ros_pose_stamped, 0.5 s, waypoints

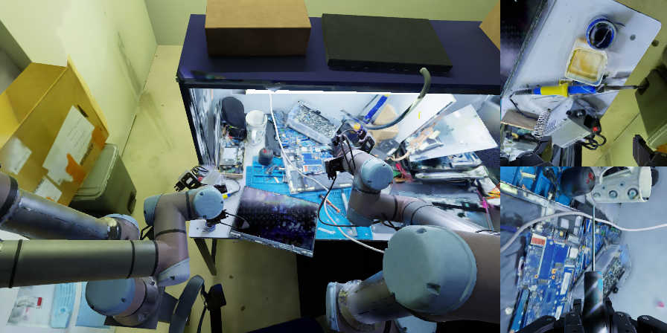R 529 -240 194, 75 14 -65, 60 28 75, 27. L 351 213 122, 53 23 -82, -40 92 0, 87. Camera -85 32 992, 54 3 -84, 8 -100 2
right_pose: {position: {x: 0.5285, y: -0.2396, z: 0.1937}, orientation: {x: 0.521, y: 0.743, z: 0.300, w: 0.296}}
right_gripper: {position: 0.0266}
left_pose: {position: {x: 0.3506, y: 0.2135, z: 0.1217}, orientation: {x: -0.197, y: 0.933, z: 0.061, w: 0.295}}
left_gripper: {position: 0.0871}

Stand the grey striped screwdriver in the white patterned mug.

right_pose: {position: {x: 0.6050, y: -0.1181, z: 0.2713}, orientation: {x: 0.143, y: 0.783, z: 0.289, w: 0.532}}
right_gripper: {position: 0.0000}
left_pose: {position: {x: 0.3505, y: 0.2136, z: 0.1217}, orientation: {x: -0.197, y: 0.933, z: 0.061, w: 0.294}}
left_gripper: {position: 0.0874}
